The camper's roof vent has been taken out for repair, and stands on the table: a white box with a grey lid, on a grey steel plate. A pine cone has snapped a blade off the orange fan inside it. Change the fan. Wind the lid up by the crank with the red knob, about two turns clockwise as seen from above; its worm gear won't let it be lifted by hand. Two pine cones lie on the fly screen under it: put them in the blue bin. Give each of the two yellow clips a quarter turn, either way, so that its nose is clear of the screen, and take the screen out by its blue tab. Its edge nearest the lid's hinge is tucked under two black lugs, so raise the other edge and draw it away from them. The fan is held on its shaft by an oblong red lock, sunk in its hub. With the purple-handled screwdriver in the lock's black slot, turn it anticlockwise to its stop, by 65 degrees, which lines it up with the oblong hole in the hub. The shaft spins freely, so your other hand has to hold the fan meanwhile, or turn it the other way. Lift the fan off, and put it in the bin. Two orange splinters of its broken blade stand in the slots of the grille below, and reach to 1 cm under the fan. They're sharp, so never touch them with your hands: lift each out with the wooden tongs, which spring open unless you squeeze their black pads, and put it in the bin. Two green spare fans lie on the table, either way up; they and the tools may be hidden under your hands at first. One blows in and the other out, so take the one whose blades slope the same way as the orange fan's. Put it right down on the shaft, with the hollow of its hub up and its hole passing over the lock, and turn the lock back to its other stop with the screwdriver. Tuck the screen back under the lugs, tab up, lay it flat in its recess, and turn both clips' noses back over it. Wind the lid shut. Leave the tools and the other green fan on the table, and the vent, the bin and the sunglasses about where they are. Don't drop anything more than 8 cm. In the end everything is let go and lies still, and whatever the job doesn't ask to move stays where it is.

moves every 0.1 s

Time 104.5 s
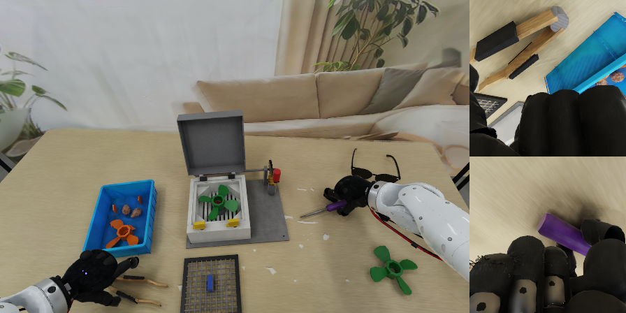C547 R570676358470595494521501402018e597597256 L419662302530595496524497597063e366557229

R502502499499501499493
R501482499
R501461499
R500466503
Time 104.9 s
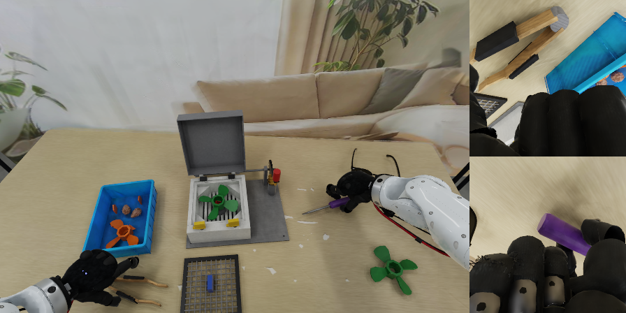C547 R570668357471595493520499402018e600594254 L419662302530595496524497597063e366557229

R499486503
hold
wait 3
R481479499509492497490 L517491514496500499500
R463459499518484493490 L534482529493500497500
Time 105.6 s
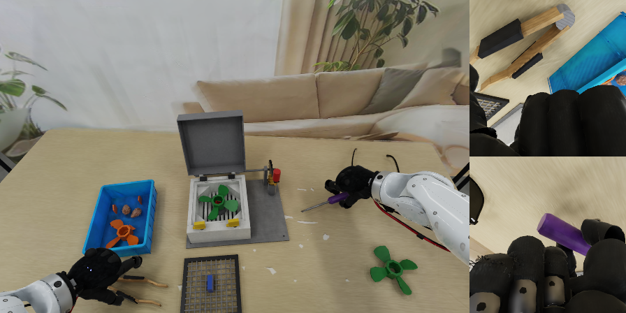C547 R566662358475597499528506404018e603592252 L423662304530595490523503597063e366560229

R453450498521480491490 L544472541494500495506
R453451497521480491490 L543473542494500495506
R452451497522480491490 L541477544492500495506
R451450498522480491490 L538480546490500494500
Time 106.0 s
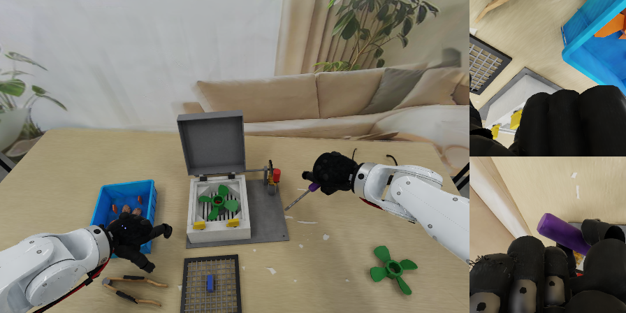C547 R547642357487596524556527422018e606588250 L441653319537590477524515596069e373578234

R450452498522479491490 L532485549489500493505
R450456499523479491490 L528490551487500493500
R449465499523479490490 L522496554484499492505
R447471498523479491490 L519500557482499491500
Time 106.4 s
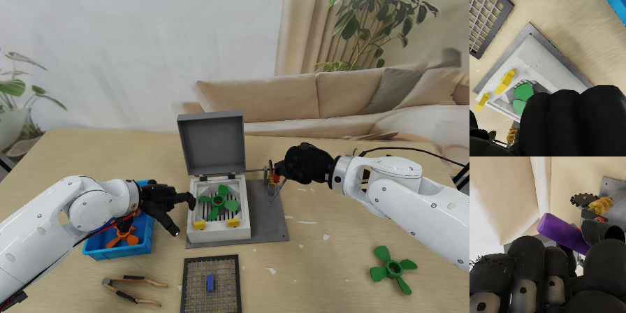C547 R527627357490585551581537454018e605588253 L454650337547577457528533590075e387593253

R447479498523479491490 L515503559480499492505
R449486498523479491490 L515504559479499491500
R449495498522479490490 L506502537488498495500
R450502500522480490490 L497502514496498500500
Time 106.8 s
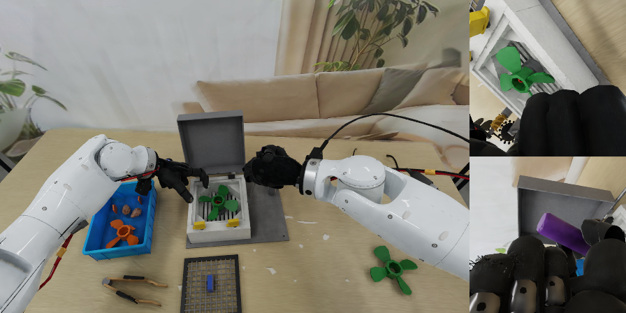C547 R507623357483566573594532493018e599591261 L459651355554562443531549582078e404593276

R446508500524478490490 L496502501
R445512499524477489490
R445514499524477488490
R445513500525477489490
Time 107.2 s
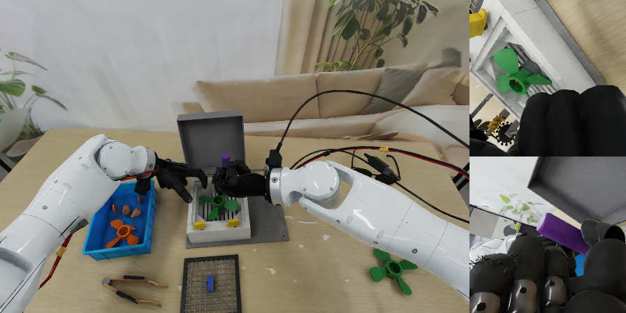C547 R484627356465541584594511534018e589594271 L459651355554562443531549581078e405593276

R467507501514487494490
R490503501503497498490
R501499503
R501499502
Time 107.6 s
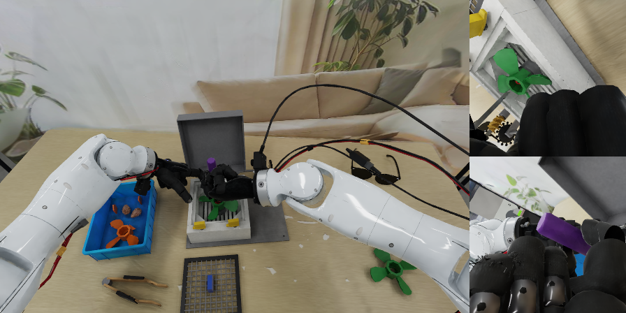C547 R479629356460536584591505541018e584594275 L459651355554562442531549581078e405593276

R501499502
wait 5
R499504500500498500490 L501508500
R498507500500496500490 L502514500
R498507500499497500490 L502513500
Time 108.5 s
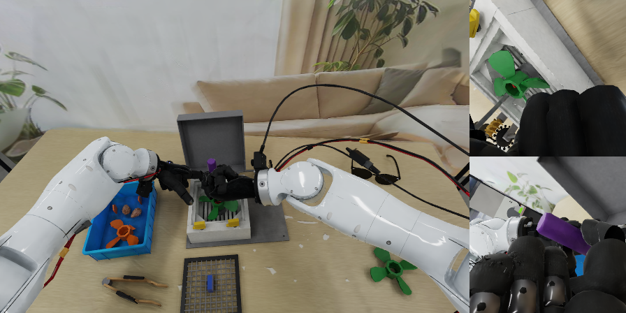C547 R479630357458536583590504544018e583594276 L459655355553562442531549581078e406593276

R498506500499498500490 L501511500
R497505499 L500510500
R498505499500498500490 L500508500
R498504499 L500506500
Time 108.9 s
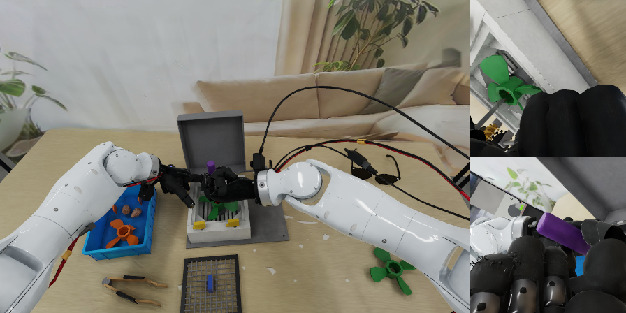C547 R478632357456537582589505546018e582594276 L459658355553562442531550581078e407594277

R499505500 L501506500
R499505500 L501507500
R499506499 L500507500
R499505499 L500505500
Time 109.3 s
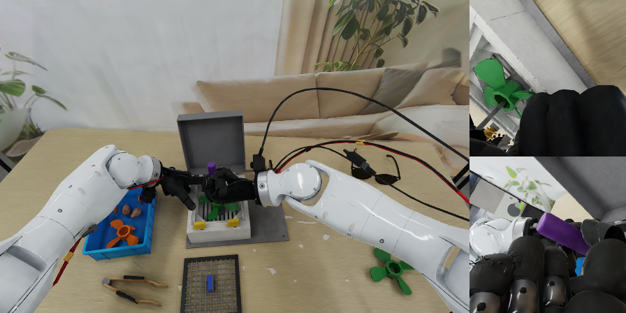C547 R478634357456537582589504546018e581595277 L460661354553562442531550581078e408594277

R499503498 L500502501
hold
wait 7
R500502499
R499504499
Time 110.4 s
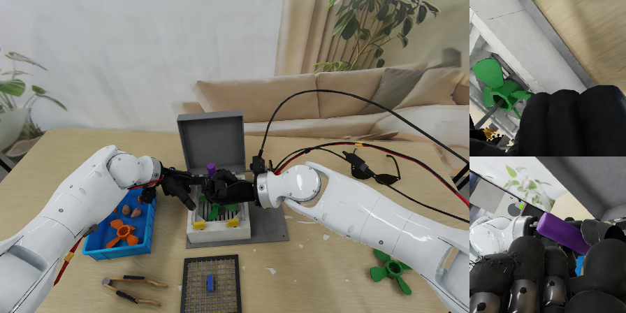C547 R478635356456537582589505546018e581595276 L460661355553562442531549581078e409594277

R499505499
R499505500
R500505500
R500506500
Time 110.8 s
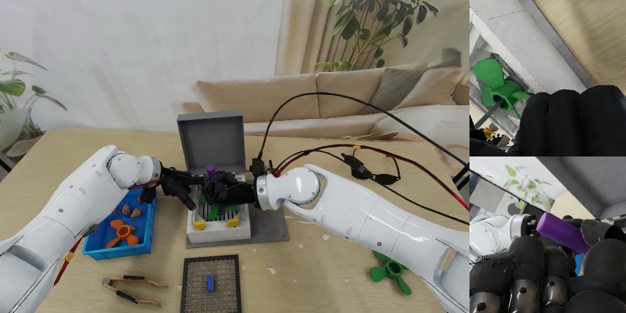C547 R478636356456536582589505546018e580596276 L460661355553562442531549581078e409594277

R500505500
R500502500
hold
hold
R499500500500508500490 L499500499
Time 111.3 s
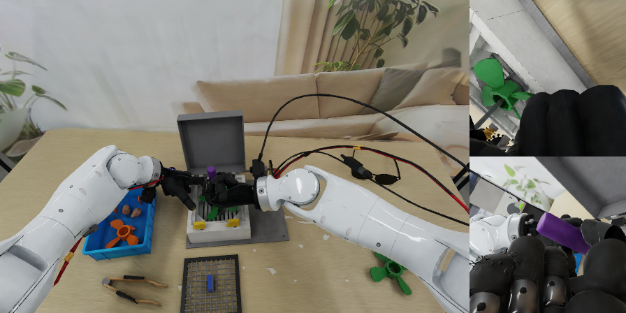C547 R478637357458537583590504544018e580596276 L460661355553562442531549581078e408594277

R499500500499516500490
R498500497499519501490 L498500498
R498500497500519501490 L497501497
R497500496500519500490 L498501497
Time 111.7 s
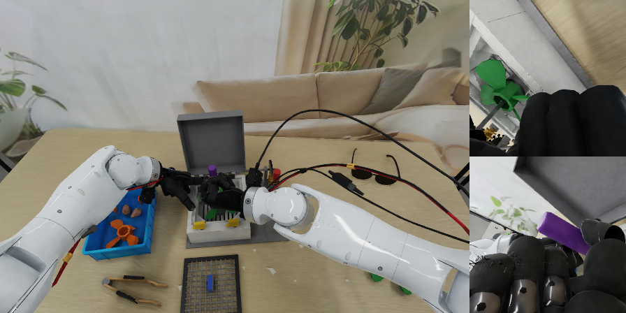C547 R478637357482536591598505517018e580600272 L459661354553562442531549581078e408594277

R497500497499519500490 L498501498
R496500497499519501490e489509498 L498501498
R496500497500519501490e485509500 L498501497
R495500497500518500490 L498501497
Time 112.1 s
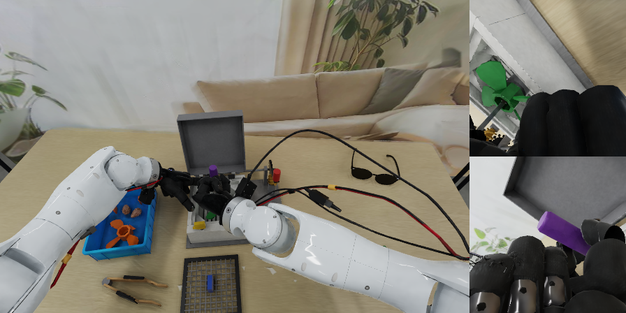C547 R478637357507536593599505491018e576604270 L459661354553562442531549582078e408594276

R495500497499518500490 L497501497
R495500498499518501490 L497501497
R495500498499519501490 L497501497
R496500499500511501490 L498501497
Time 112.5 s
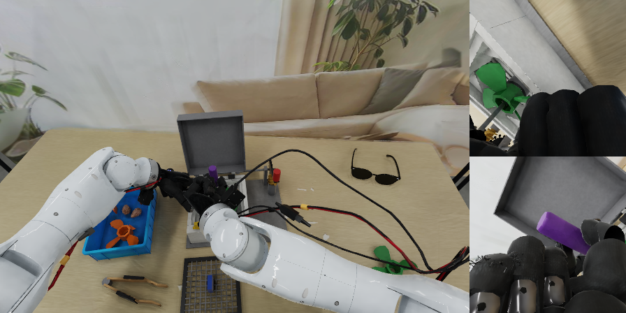C547 R477637357533537587593505463017e565610268 L459661353554562443531549582078e407595275

R497500499e494500502 L499501498
Re501497504 L499501498
L499501498
L499501498
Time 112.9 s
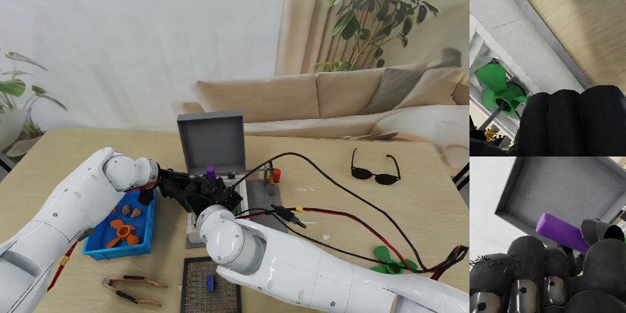C547 R476637356533537587592505462017e564611268 L458661353554562443531549582079e407595275

hold
L498501497
L497501494
L496500494
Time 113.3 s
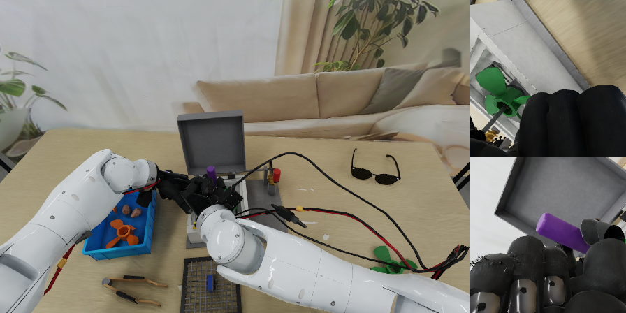C547 R476637356533537587592505462017e564611268 L458661352554562442531549581079e406595274

L497500494
L498500494
L498501494
L498501494
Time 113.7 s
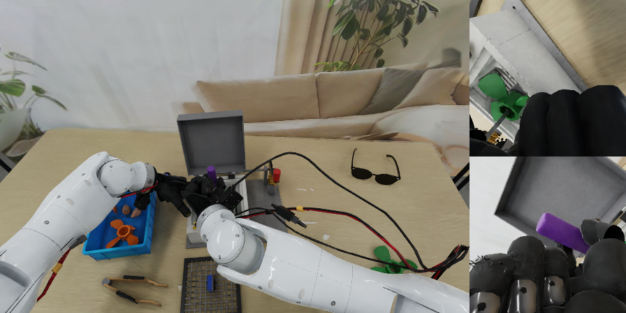C547 R476637357533537587592505462017e564610268 L457661349554562442531549581079e403596272

L499501493
L499500493
L499500493
L499501493
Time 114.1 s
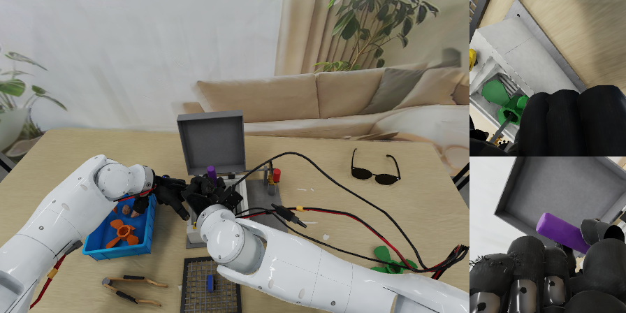C547 R476637357534537587592505462017e564610268 L456661347554562443531549581079e402596269

L500501493
L500501494
L501501494
L501501493
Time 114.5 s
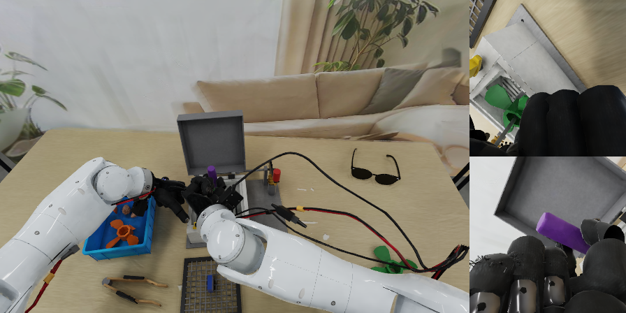C547 R477637357534537587592505462017e564610268 L456661345554562443530549582079e400597268

L502501492
L500500500
L500500500
hold
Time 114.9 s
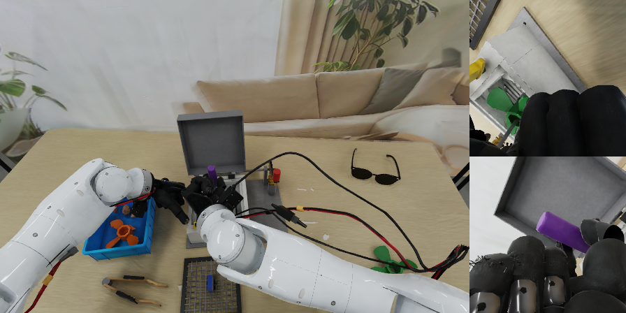C547 R477637357534537587592505462017e564610268 L456661344554562442531549581079e400597267

hold
hold
L500500503
L500500507
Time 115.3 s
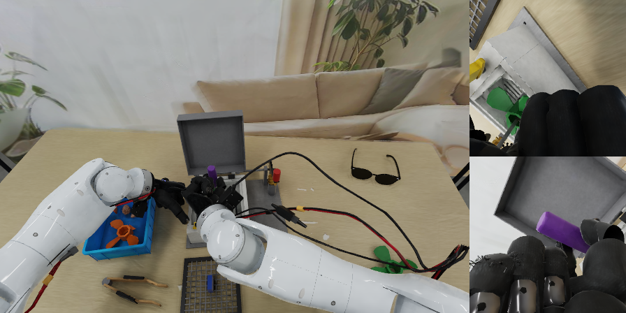C547 R477637357534537587592505462017e564610268 L456661345554562442531549581079e400597267

R499491500 L500489506
R499483500 L501478503
R500477501 L500470504
R501477501 L500469504
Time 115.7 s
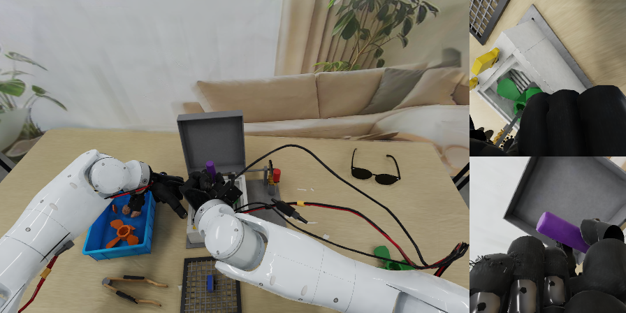C547 R476631357534537587592505462017e564610269 L456653345553561442530550581079e399595268

R500486501 L501480503
R500494500 L501492503
L500498501
hold
L500499502
hold
